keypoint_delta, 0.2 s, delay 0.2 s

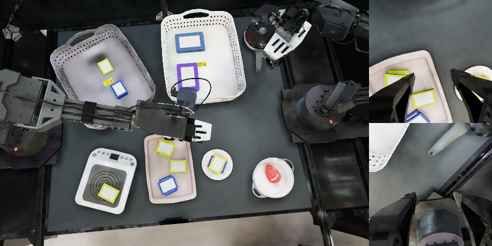R 271 691 396, 0 100 -1, 72 0 69, 52. L -4 758 181, 9 98 20, 99 -6 -13, 52. Camera 833, -1 96 28, 100 1 0

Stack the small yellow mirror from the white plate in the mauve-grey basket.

R500500500497500497503500503 L580520423518493497519492536
